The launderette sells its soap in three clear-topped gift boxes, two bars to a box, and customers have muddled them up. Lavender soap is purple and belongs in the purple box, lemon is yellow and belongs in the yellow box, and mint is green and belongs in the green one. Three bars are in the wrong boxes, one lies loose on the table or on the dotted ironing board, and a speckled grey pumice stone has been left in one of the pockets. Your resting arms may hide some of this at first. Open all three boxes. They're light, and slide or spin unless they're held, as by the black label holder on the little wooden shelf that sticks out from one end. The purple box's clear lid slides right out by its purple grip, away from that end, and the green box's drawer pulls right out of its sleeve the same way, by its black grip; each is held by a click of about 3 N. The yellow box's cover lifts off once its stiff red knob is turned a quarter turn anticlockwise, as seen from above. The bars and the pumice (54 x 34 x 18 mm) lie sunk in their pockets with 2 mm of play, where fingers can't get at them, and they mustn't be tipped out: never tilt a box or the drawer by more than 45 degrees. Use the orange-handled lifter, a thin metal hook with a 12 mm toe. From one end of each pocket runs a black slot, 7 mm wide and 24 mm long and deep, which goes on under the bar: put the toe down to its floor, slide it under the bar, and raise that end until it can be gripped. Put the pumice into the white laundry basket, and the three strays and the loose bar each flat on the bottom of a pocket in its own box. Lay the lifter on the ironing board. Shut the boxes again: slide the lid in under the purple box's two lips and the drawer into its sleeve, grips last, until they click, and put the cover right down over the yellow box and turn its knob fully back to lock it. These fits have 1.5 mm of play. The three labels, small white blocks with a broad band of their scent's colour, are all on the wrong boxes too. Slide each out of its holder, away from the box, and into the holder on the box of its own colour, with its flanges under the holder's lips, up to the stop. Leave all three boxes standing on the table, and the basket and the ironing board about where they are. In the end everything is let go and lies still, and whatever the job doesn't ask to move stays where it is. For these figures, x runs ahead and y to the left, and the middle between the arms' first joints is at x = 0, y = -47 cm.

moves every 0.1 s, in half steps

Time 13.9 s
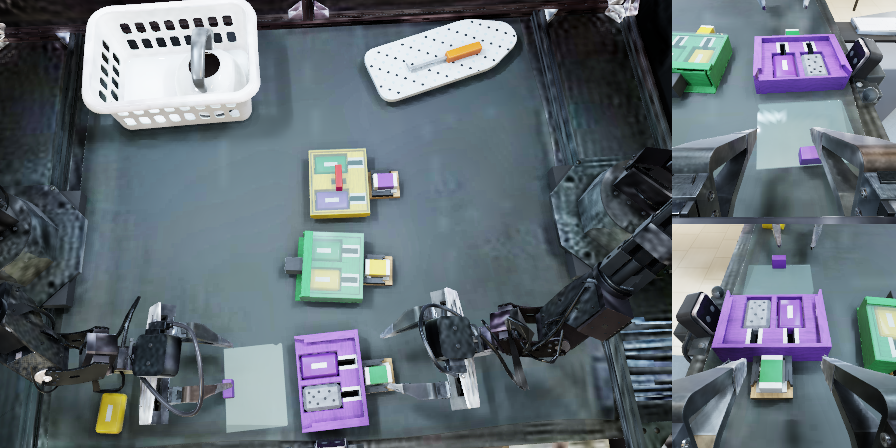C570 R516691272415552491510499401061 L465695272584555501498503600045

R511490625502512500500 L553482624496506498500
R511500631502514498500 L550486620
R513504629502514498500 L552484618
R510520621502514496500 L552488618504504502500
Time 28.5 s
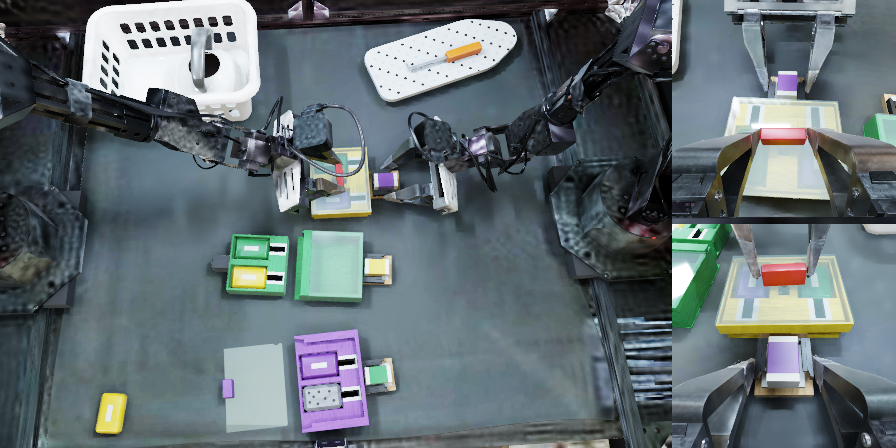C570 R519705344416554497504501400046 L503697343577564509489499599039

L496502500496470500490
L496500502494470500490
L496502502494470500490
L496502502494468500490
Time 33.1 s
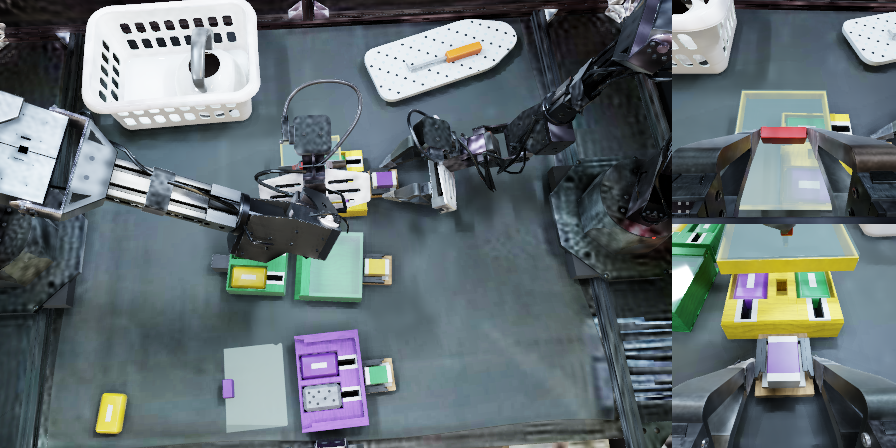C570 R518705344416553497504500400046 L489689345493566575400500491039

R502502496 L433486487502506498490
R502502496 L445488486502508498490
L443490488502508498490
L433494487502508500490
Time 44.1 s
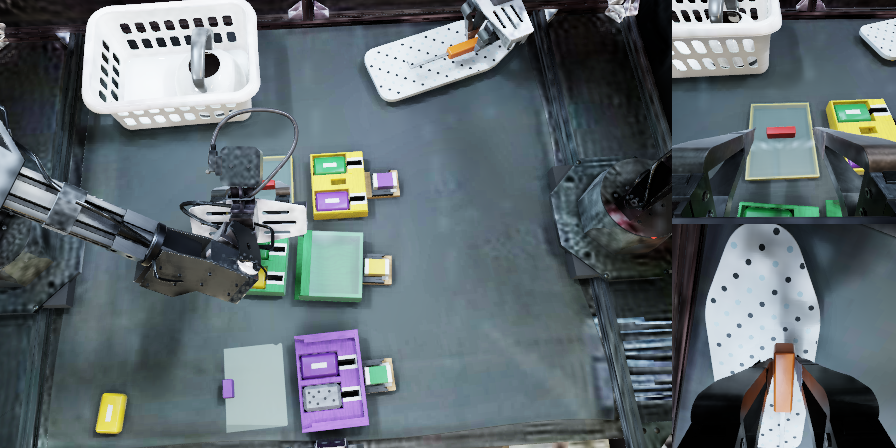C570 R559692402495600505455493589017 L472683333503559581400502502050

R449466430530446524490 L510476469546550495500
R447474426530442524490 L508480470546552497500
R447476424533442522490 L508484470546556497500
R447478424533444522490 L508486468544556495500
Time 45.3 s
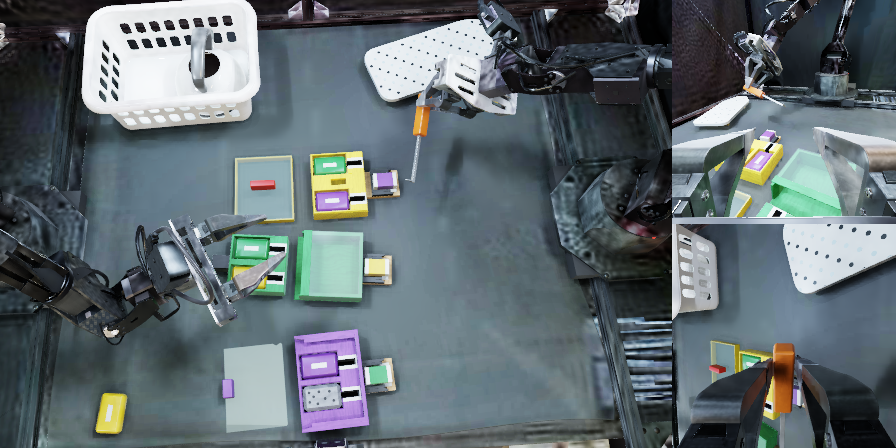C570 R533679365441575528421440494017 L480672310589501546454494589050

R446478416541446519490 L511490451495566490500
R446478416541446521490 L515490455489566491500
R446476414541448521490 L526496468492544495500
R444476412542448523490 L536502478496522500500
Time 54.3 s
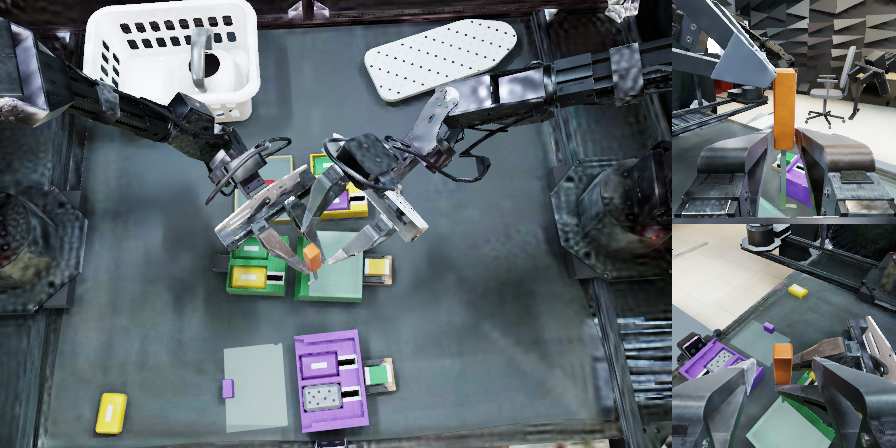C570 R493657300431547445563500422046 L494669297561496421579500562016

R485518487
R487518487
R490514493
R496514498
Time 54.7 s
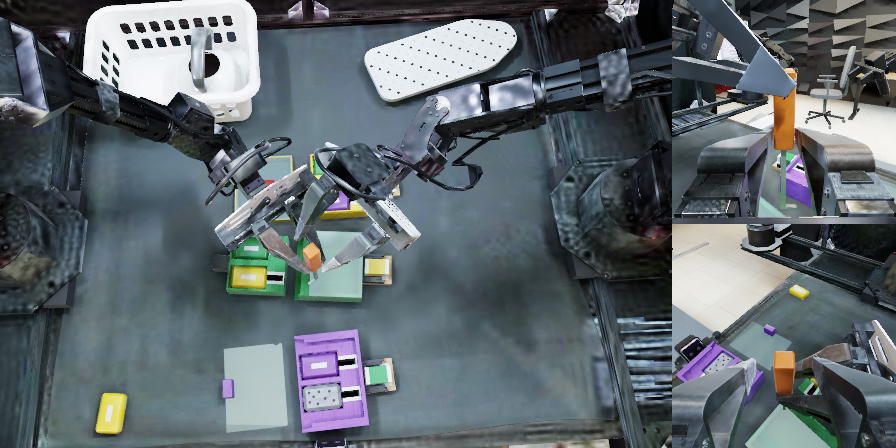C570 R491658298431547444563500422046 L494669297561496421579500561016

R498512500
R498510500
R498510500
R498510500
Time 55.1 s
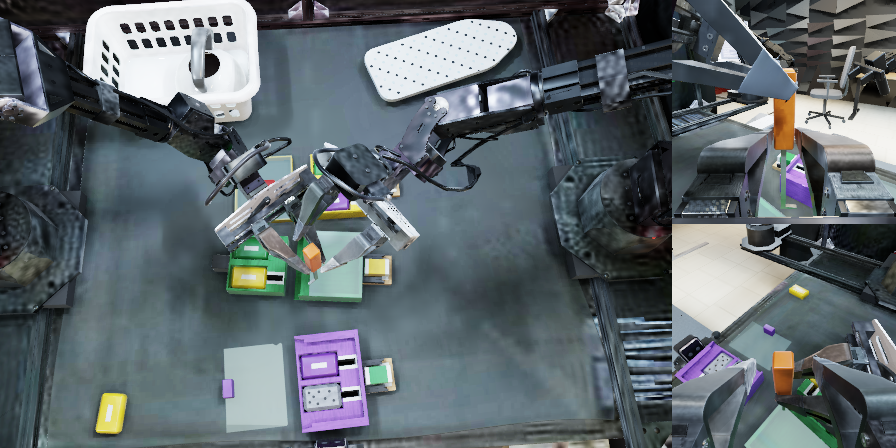C570 R491658298431547444563500422046 L494669297561496421579500561016

R500508500
R502504500
hold
hold
hold
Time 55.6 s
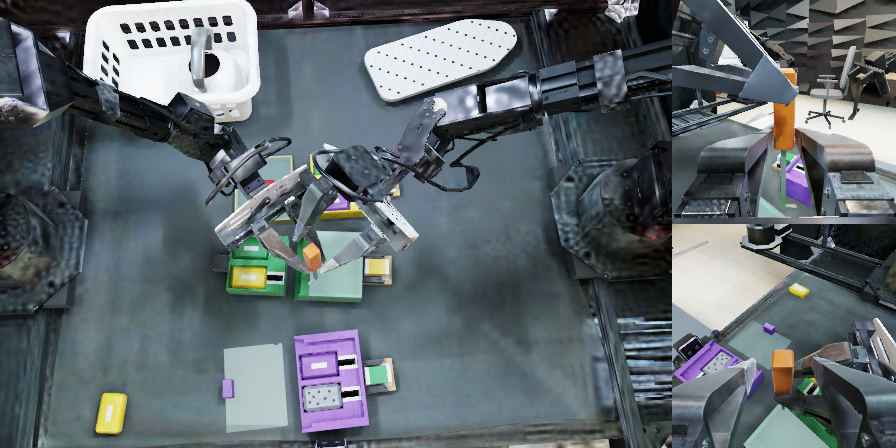C570 R491659298432547444563500423046 L494669297561496421579500561016

R500502500500500498460
R500502500502500498460
R500498500500500500469
R498498500500500500484
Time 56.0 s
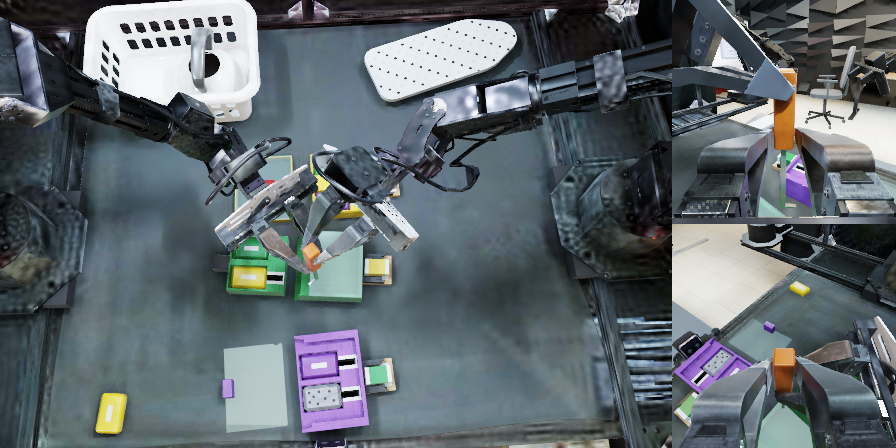C570 R491659298432548444564501423017 L494669297561496421579500561016

R500498498500500500484
R500500498500500500484
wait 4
R505484486500506500490 L500500500500500500531
R512468473502514498490 L500502500500500500531
R524474446504526498490 L485500519500500500524
R537492428504534498490 L472502534500500500505
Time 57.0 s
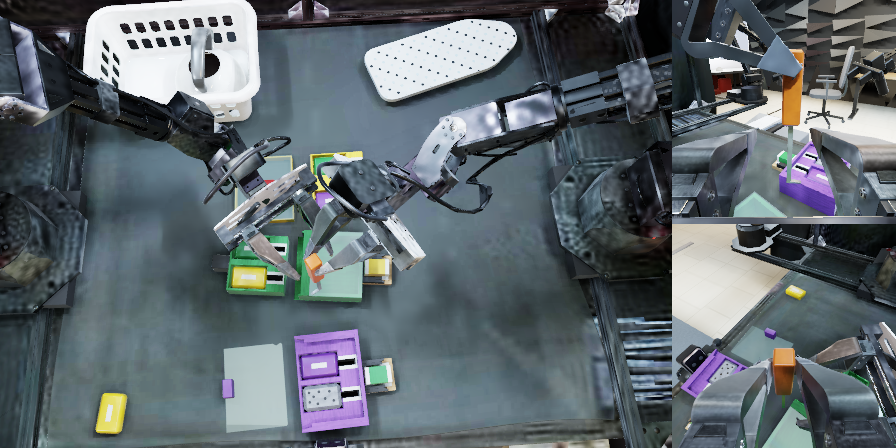C570 R492656291427549453554500416016 L493669299561496421579500561045

R546512413504540498490 L463484540
R549518407502542502490 L462466531
R551520405501542508490 L474472502500476500500
R551520405499542514490 L485490481496454500500
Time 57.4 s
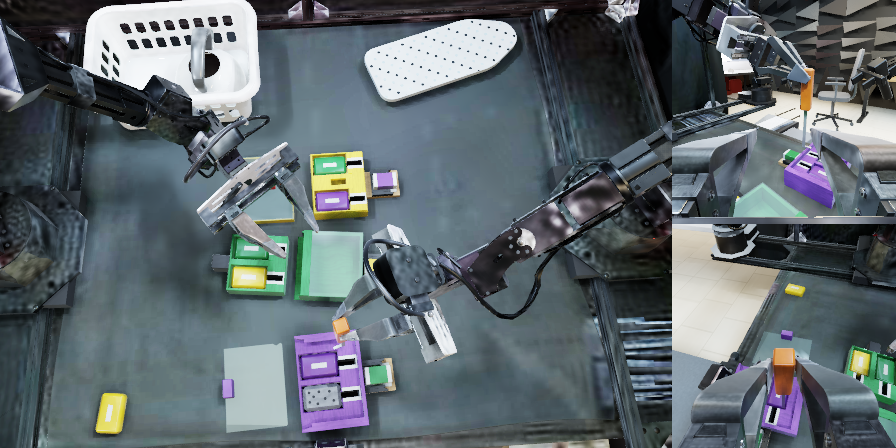C570 R501658273417547472531498405016 L489665304569495428572500569045

R544526419501540520490 L495516454504442502500
R537530430502538524490 L497530432510442507500
R525540458505524518490 L497538424519448509500
R512544475505512512490 L495542425525452512500
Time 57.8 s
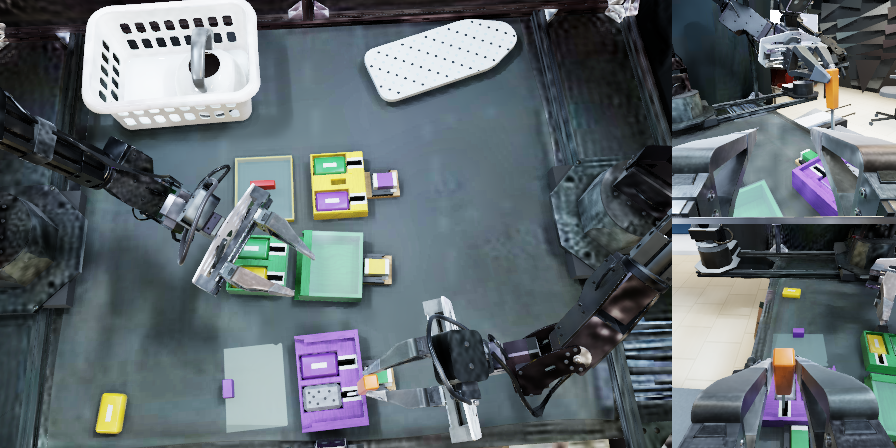C570 R508664260409539488513498401016 L490670293589500455545494589045

R500528494504506506490 L495544429527456516500
R498512502504502502490 L493546431525460520500
L493546431520462523500
L495542429516464525500
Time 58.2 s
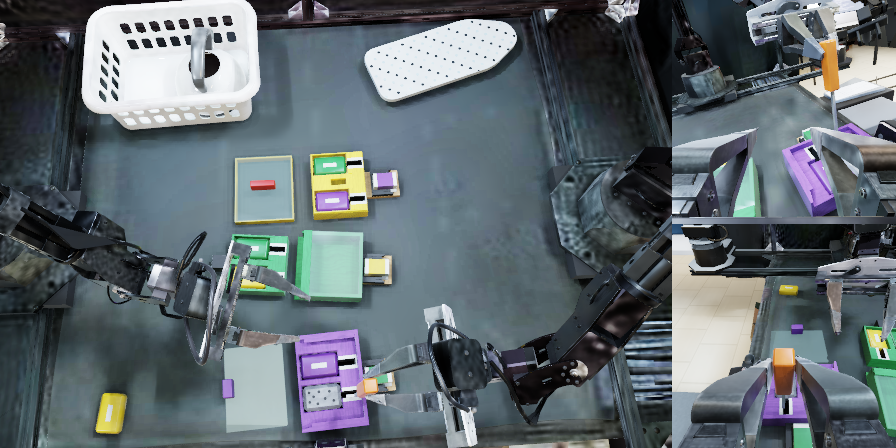C570 R508667260408538490510499401016 L490678281597516481522483596045

L499538428508464529500
L499542428500464534500
L497548426487464541500
L499548424477464544500
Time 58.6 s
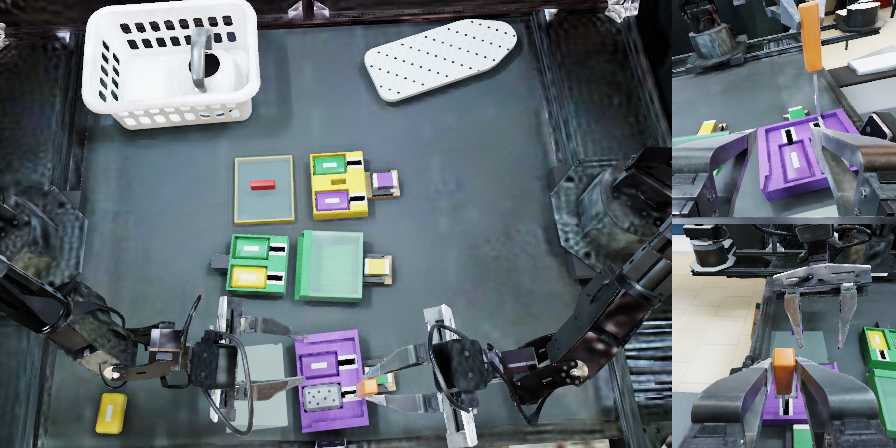C570 R508667260408538490511499401016 L490685269593536503503485599045

L501548432469466544500
L500546438465470542500
L505550454476482526500
L510556467487494511500
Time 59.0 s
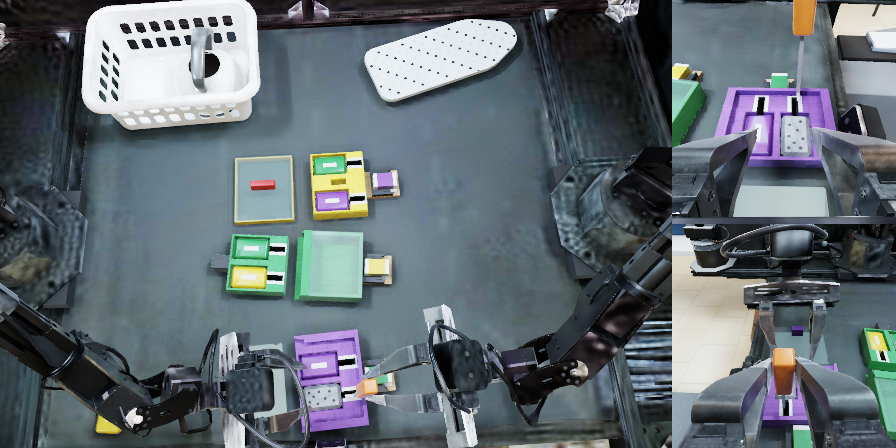C570 R507667260408537490511499401016 L491694261582557510487501599045

L510536479
L507512484
L505498484500506498500
L503496486
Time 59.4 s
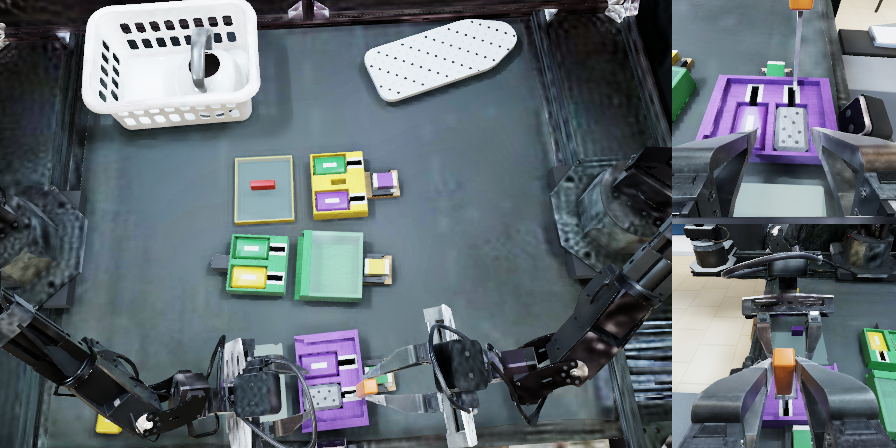C570 R507667260408537490511499401016 L491697260581558510486502599045

L503496486502506498500
L503496488
L503496490
L501498492
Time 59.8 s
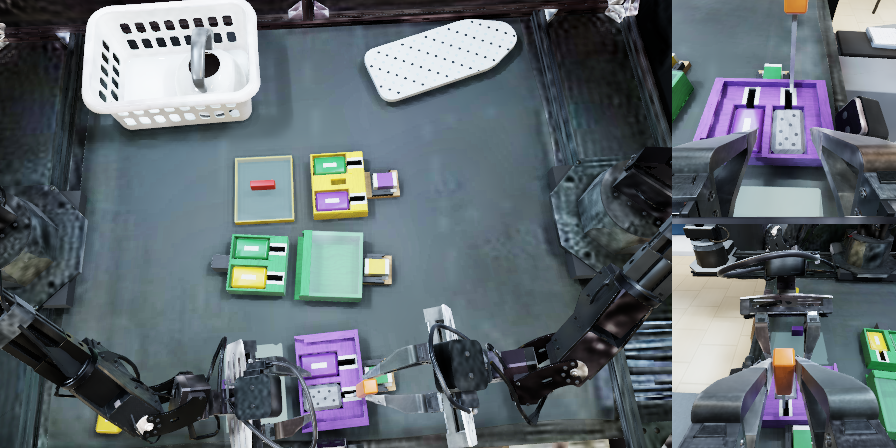C570 R507667260408537490511499401016 L492697260582557509487502599045

L500498496
hold
hold
hold
R500506500500500502490 L498506500
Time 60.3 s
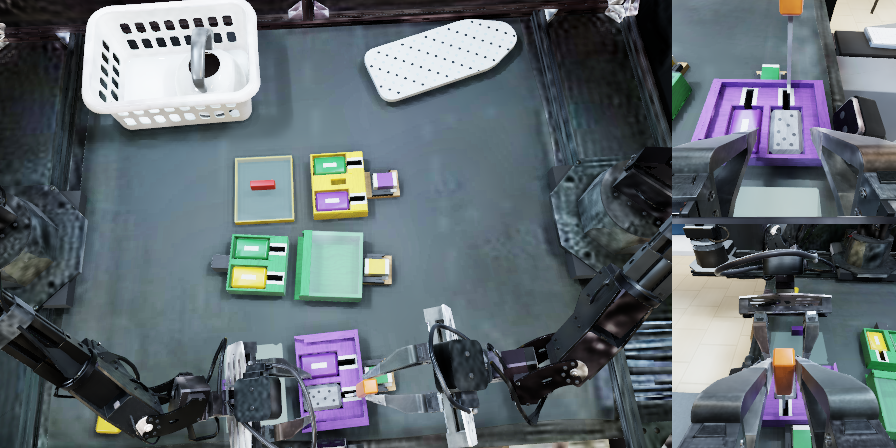C570 R507667260408537490511500401017 L492697259582557509488501599045

R500510502 L498514498
R500512502502502502490 L498518500
R500510502 L498518498
R500508500 L498510500
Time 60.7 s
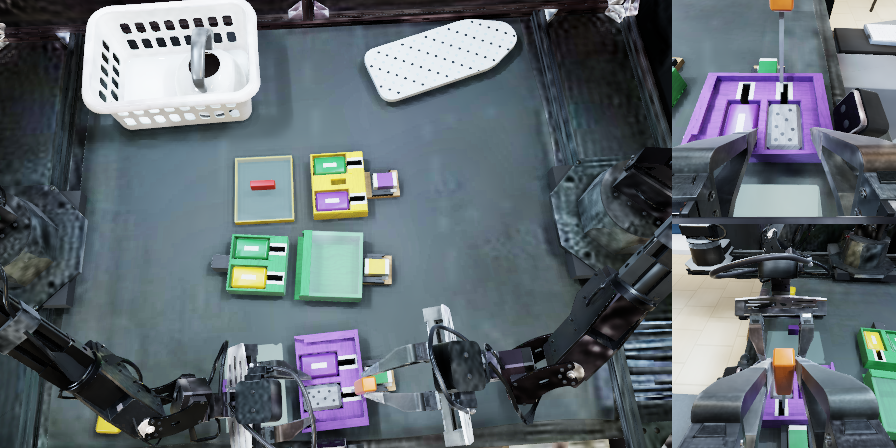C570 R507668261407536491510501401017 L492699259582557509489501599045

L500504502
hold
R502502496
R502500496
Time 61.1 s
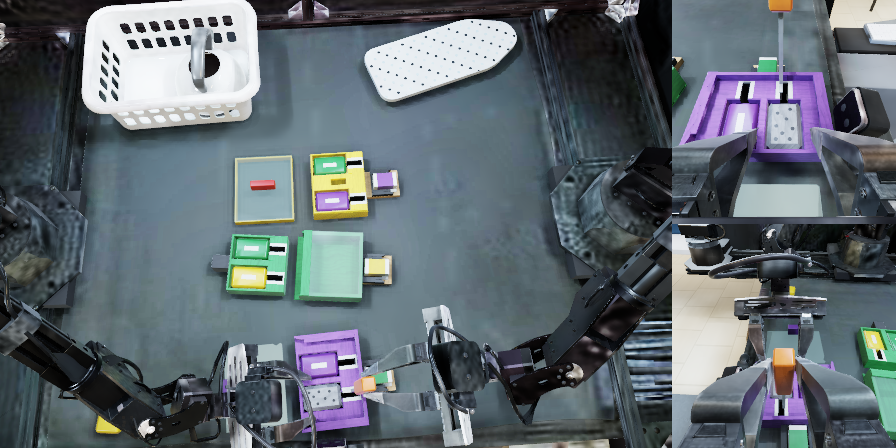C570 R507669261407536491510501400017 L492699259582557509489501599045

hold
hold
hold
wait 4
R502500500498500502490
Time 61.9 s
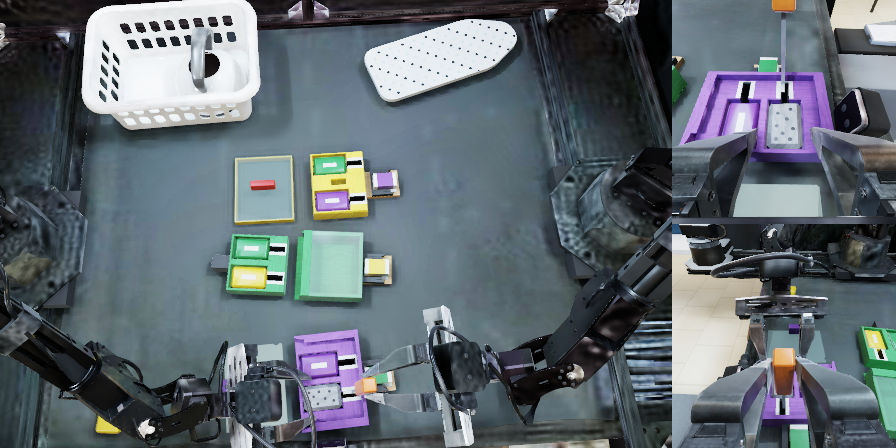C570 R507669260407536491510501401017 L492699259582557509488501599045

hold
hold
hold
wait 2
R500504500
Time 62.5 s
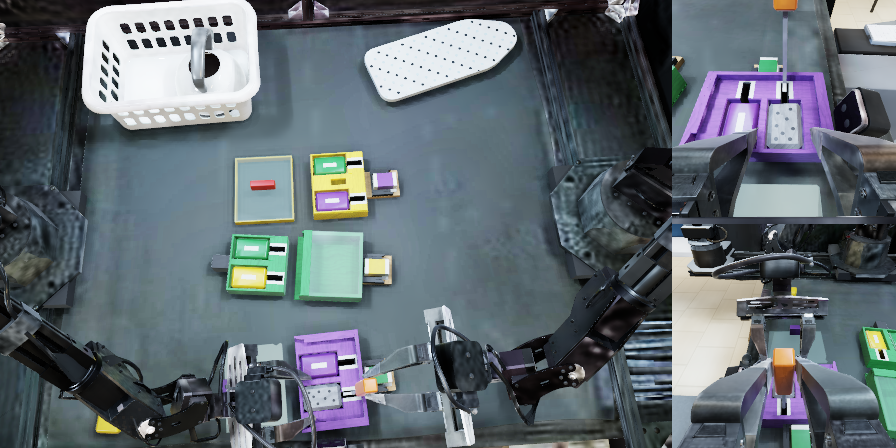C570 R508669260407536491510500401017 L492699259582557509488501599045

R500510502502500498490
R500516500
R500516502504500496490
R500518502
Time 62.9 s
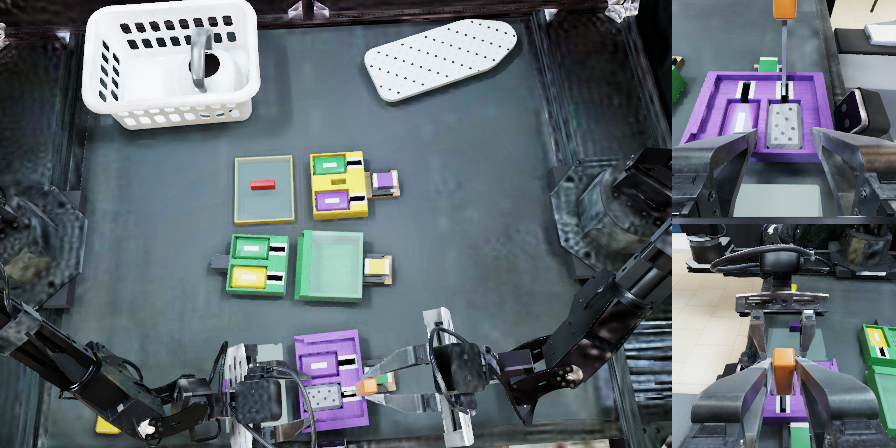C570 R508671260407537491510501401017 L492699259582557509488501599045

R500518500
R500518500502500496490
R498516502
R496516502
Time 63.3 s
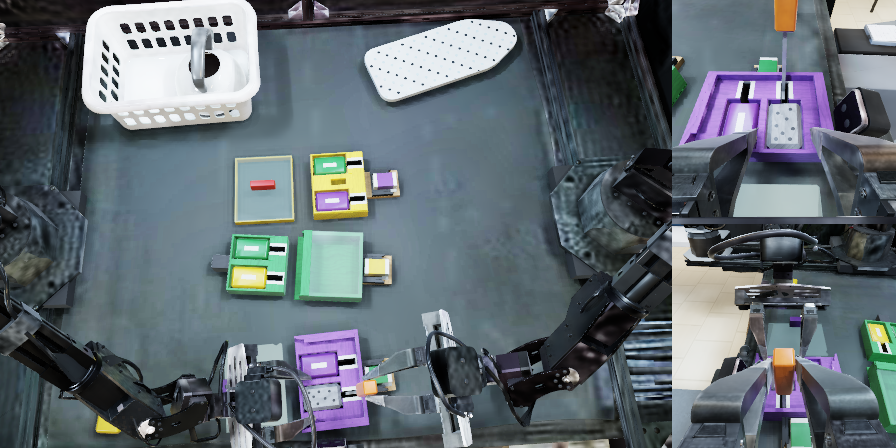C570 R508673260408538491511502401017 L492699259582557509488501599045

R494516502
R494514504
R492512503
R490512503498502498490
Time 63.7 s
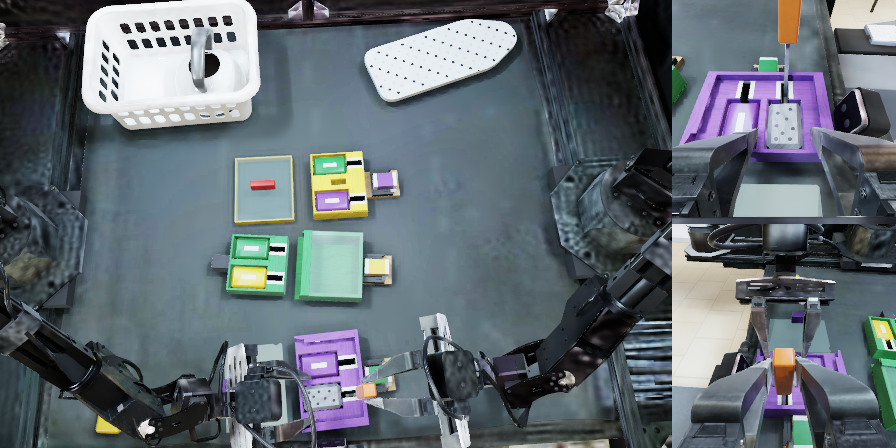C570 R508676259408539490511503401017 L492699259582557509488501599045

R490510505
R490512505
R488510503
R500500500500500500490
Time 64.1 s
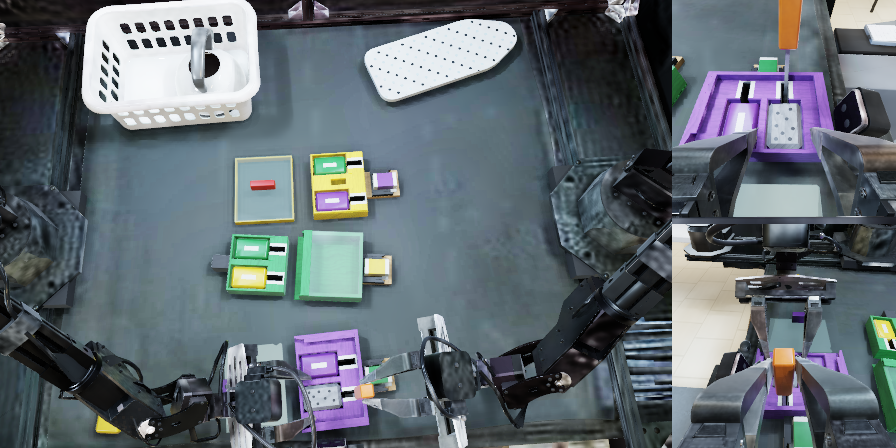C570 R507677259408538490512503401017 L492699259582557509488501599045

R500500500
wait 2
R498500504
R496498504498502498490
R494494506
R492490505496504500490
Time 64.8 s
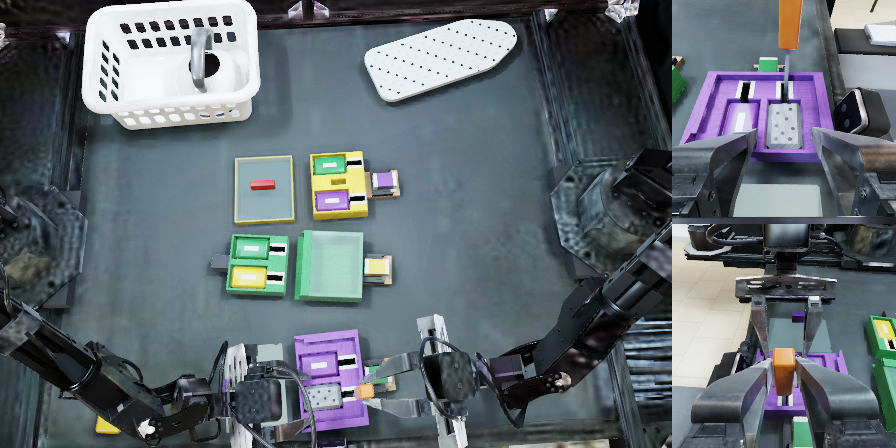C570 R507677259408539490512503401017 L492699259582557509488501599045

R490490505494504500490
R489488507494504500490
R485488507496504500490
R484488505
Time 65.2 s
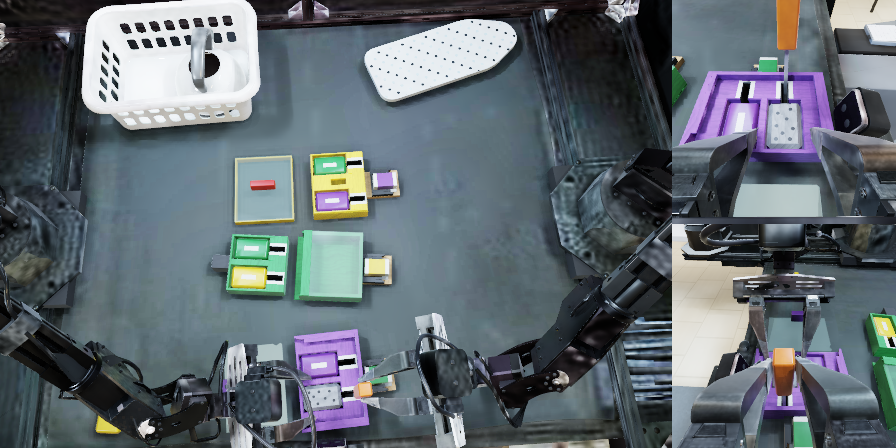C570 R507677260409540491511501401017 L492699259582557509488501599045

R482490503
R478492502
R476492502
R476494502498502500490
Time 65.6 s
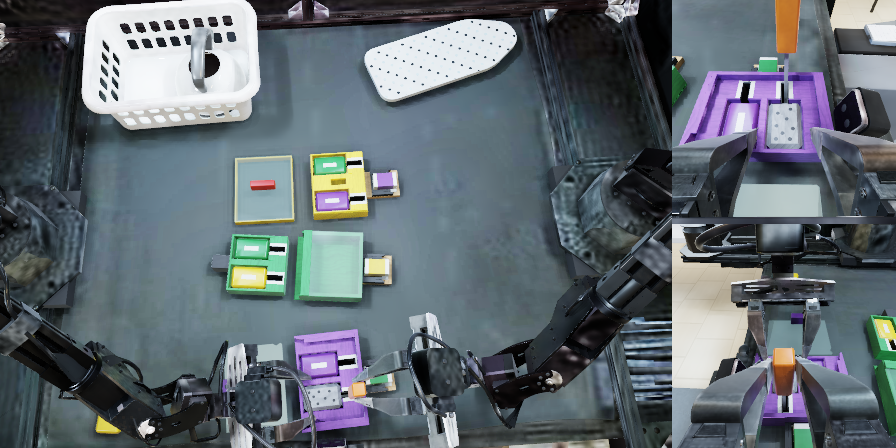C570 R504676260409540491510500401017 L492699259582557509488501599045

R482494503
R486494503
R490488503
R490482503
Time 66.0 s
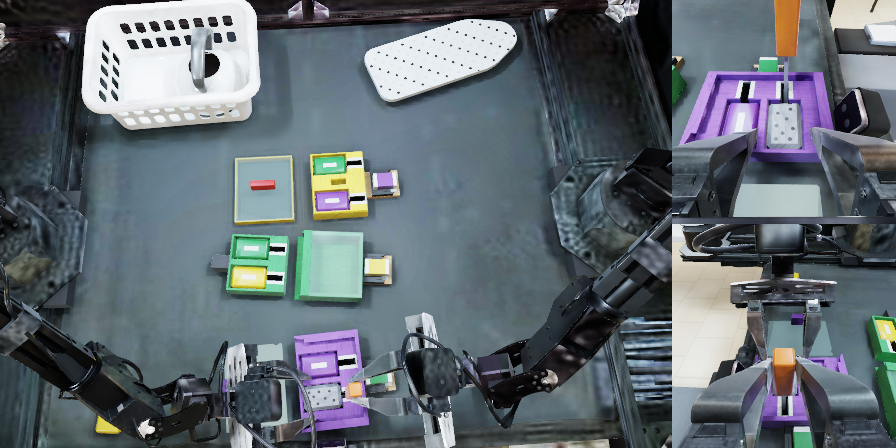C570 R504676260409541491510500401017 L492699259582557509488501599045

R492478503
R492470503
R492464503495502508490
R492462501495502510490
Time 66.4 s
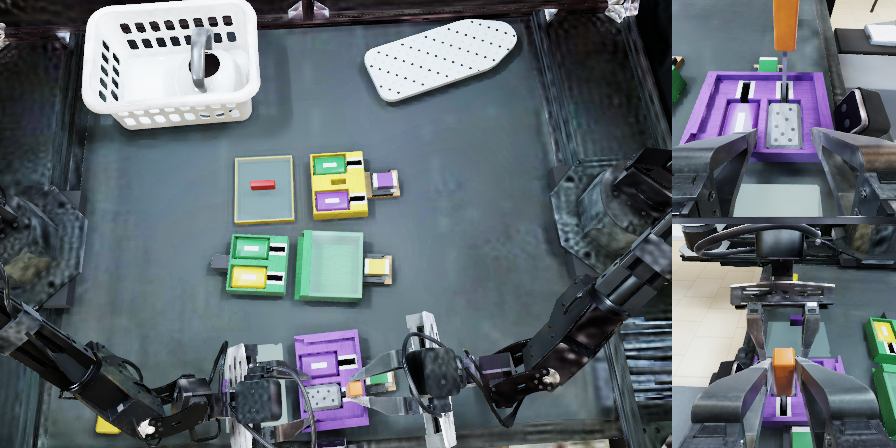C570 R504675260409541491510501401016 L492699259582557509488501599045

R492464501497502510490
R494464502497502510490
R494470502497502508490
R494474502497502508490
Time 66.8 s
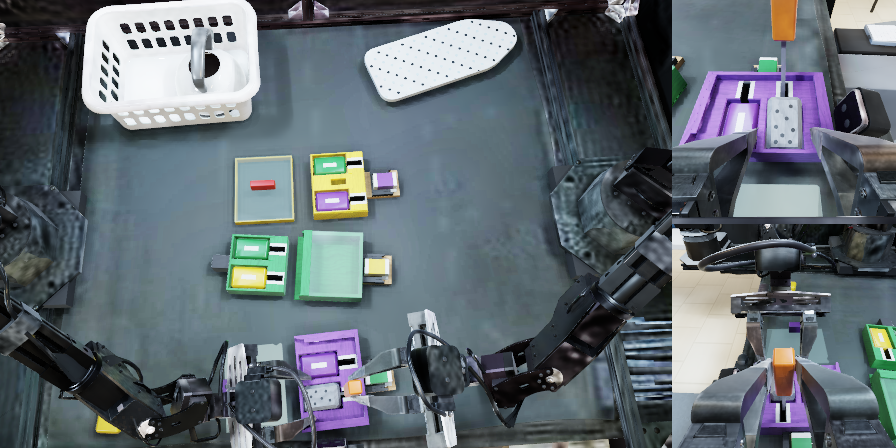C570 R503672260408538492509501400016 L492699259582557509488501599045

R494480502498502506490
R496480500
R496482502
R496482500
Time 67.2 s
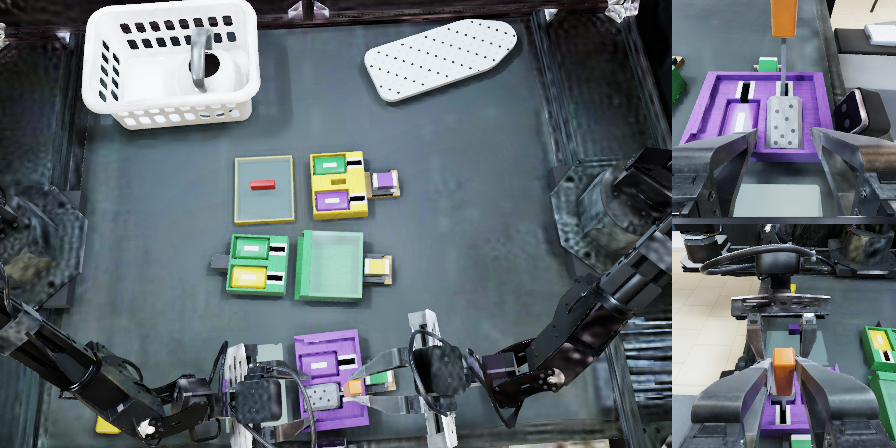C570 R503671260408537492509501400016 L492699259582557509488501599045

R496486502
R496490500
R496492500
R498496498
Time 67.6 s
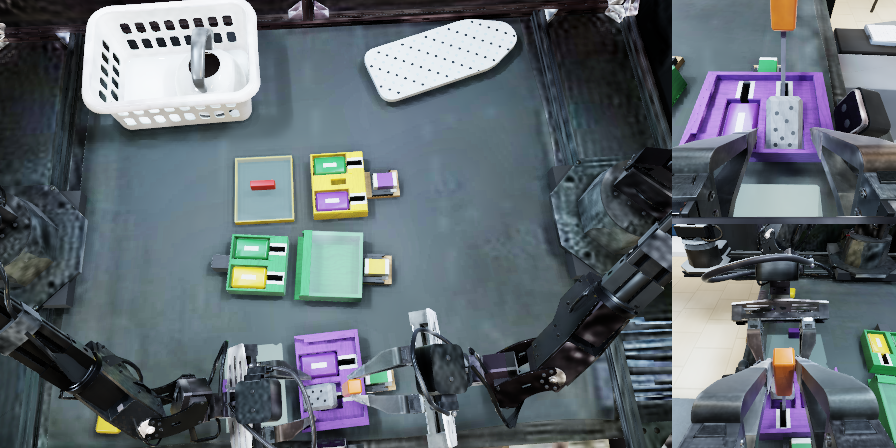C570 R503670260407536492509500400016 L492699259582557509488501599045

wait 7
L500492500
L498488500
L504482500500500496500
L508478501499500490500
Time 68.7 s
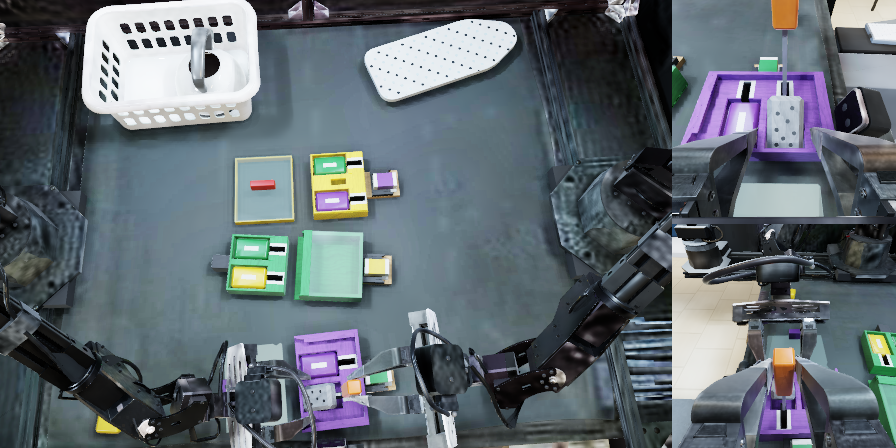C570 R503670260407536492509500400016 L492699259582556509488501599045

L518480503502500476500
L526486506502500466500
L526498506507500462500
L526502506509502461500
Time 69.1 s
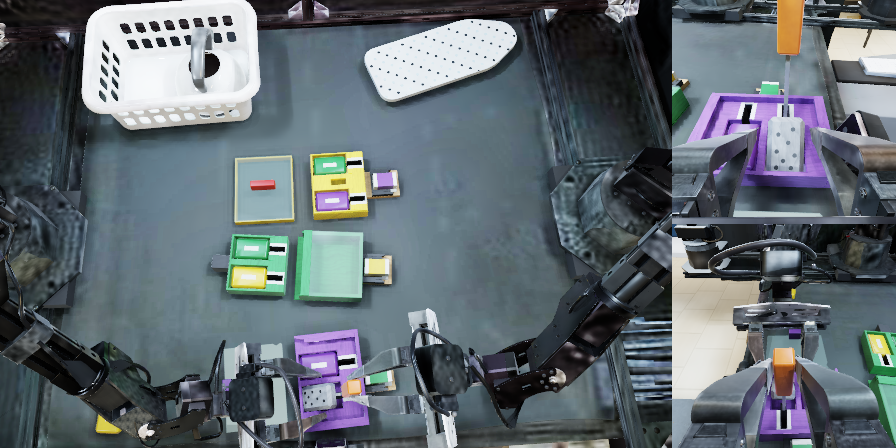C570 R503670260407536492509500400016 L496697260591539510487503599045

L514502503508502474500
L506500502505502488500
hold
hold
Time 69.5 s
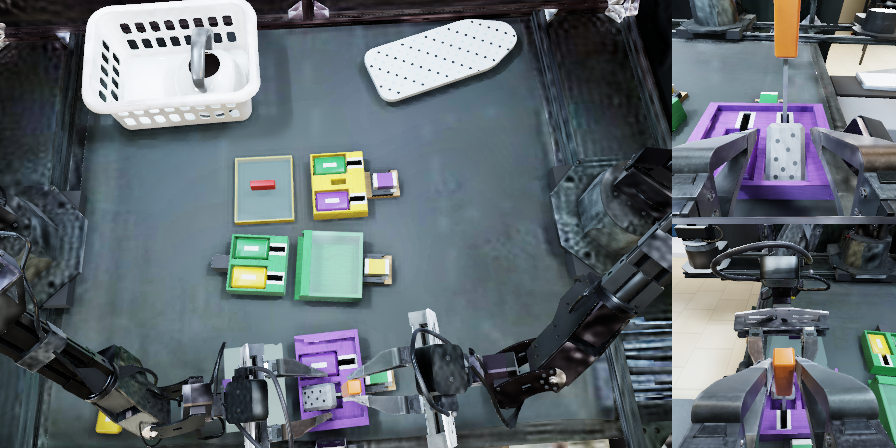C570 R503670260407536492509500400016 L498697260594532510489502599045

L500500502502500498460
L500502504502498498460
L498502502500500500467
L500500502500500500468
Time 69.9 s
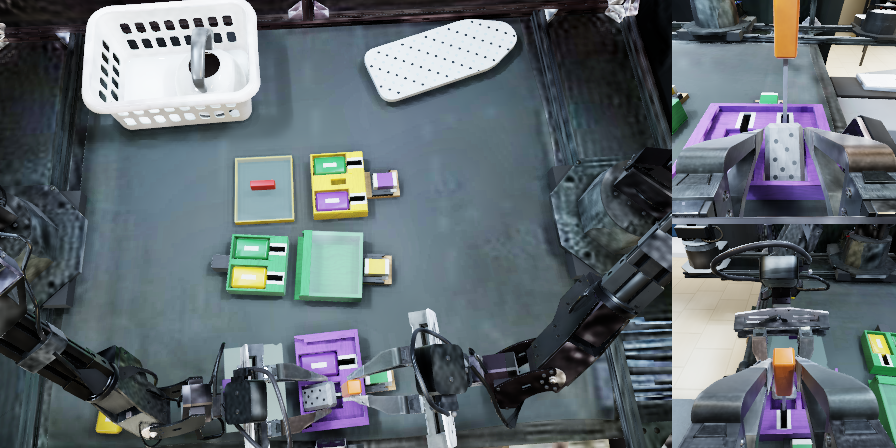C570 R503670260407536492509500400016 L497697260594531511488502599033

L500500502500498500468
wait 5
L500488500
L502474502
R510494503 L502460500
R520488503 L502450498
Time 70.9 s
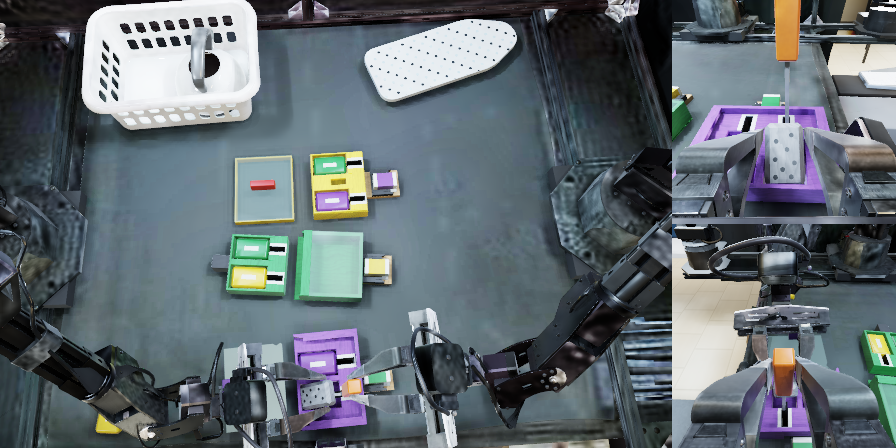C570 R503669260407536492508500400016 L497695260594532512488500599033

R528482504 L496424496
R534484502 L492404495
R526492498 L494378496
R518500499 L496364496
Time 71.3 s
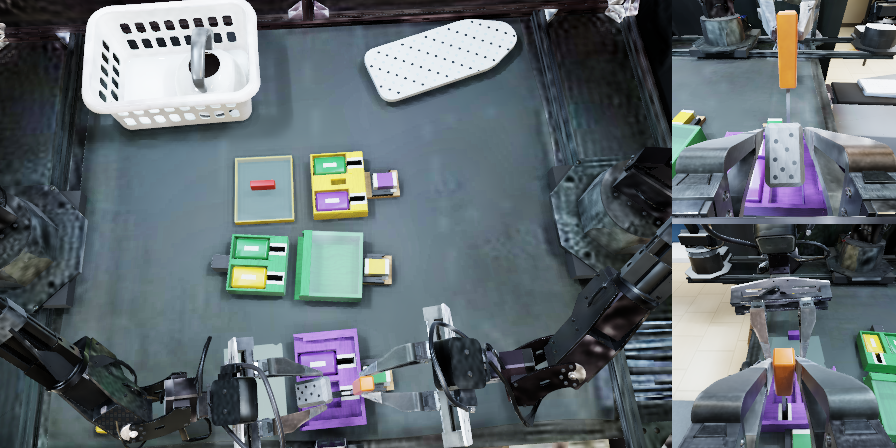C570 R507666261407535492508499400016 L496681261594533512487499599033

R510506501 L493364508490504497490
R508504501 L489368519486506497490
R508506501 L468410554476512500490
R508506501 L454450591470514506490
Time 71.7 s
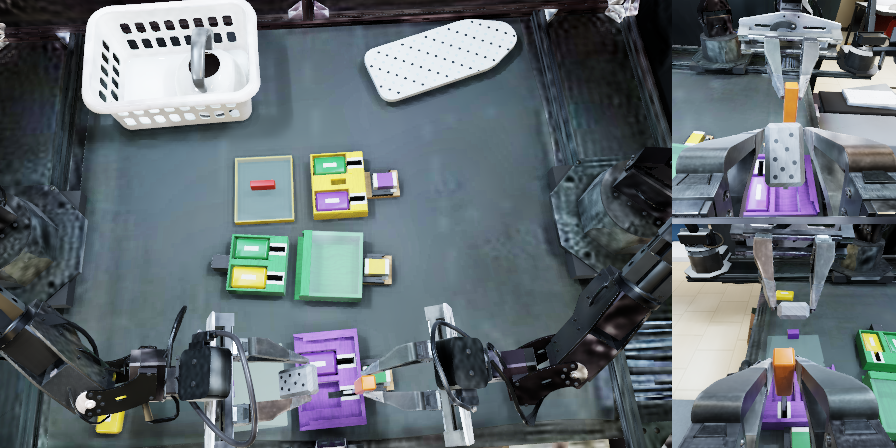C570 R507666261407536492508499400016 L491663265594535503494509599033

R506506498 L446476614467510510490
L440488618469508512490
L436492614471504514490
L434496614473498514490
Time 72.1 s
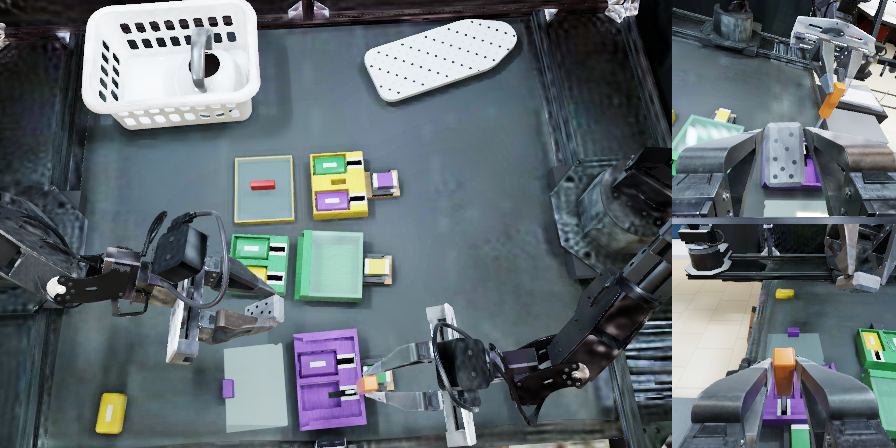C570 R508667261407536492508500400016 L480661285591541492495529596033

L434498614475490514490
L434500614477486514490
L434502614475482516490
L436502616475478514490
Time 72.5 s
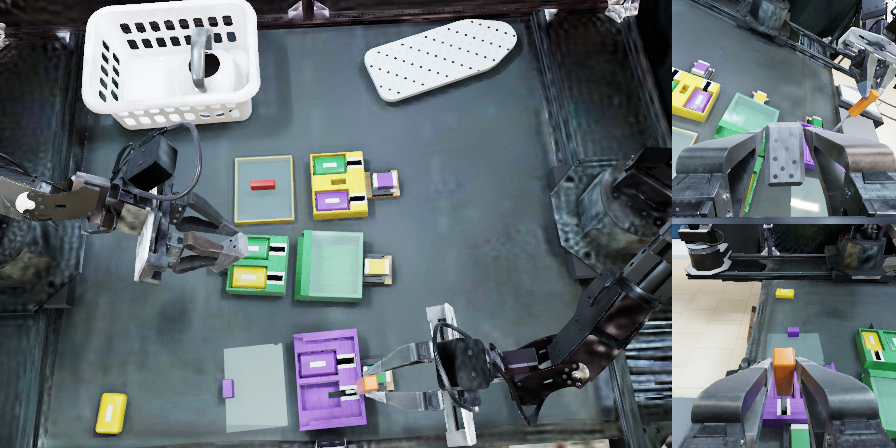C570 R508667261407536492508500400016 L469661305588548493484543589033

L436502616475472514490
L434504614477468514490
L434506610481468517490
L436508608481466519490
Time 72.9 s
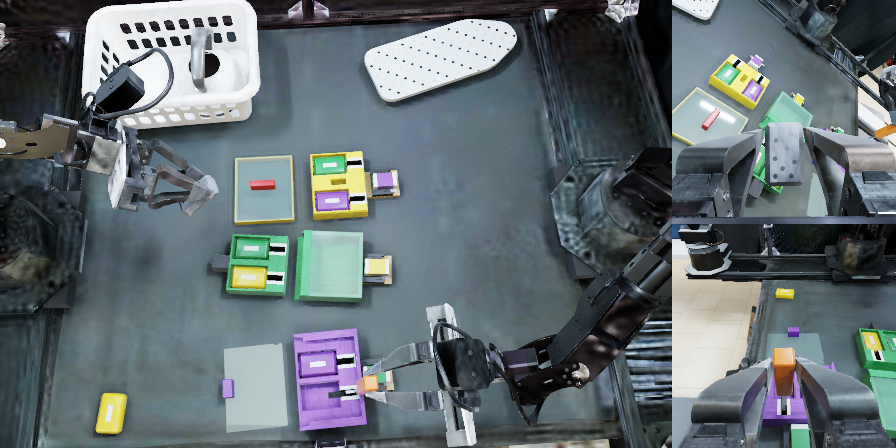C570 R508667261407536492509500400016 L457661325584554502463553576033

L443508600481466521490
L447504595482466523490
L454494591484468523490
L456490589484468523490
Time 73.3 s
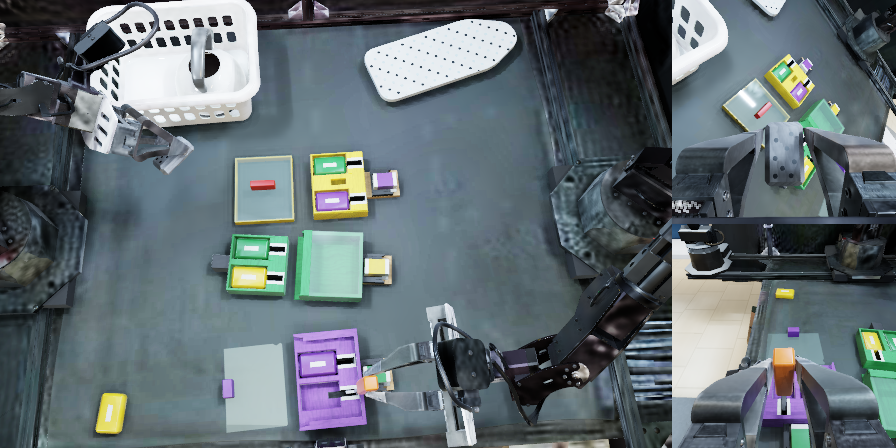C570 R508667261407536492509500400016 L448663339575565511444555562033

L458494587482470527490
L458494585482472529490
L460494581482472529490
L460494581482472529490
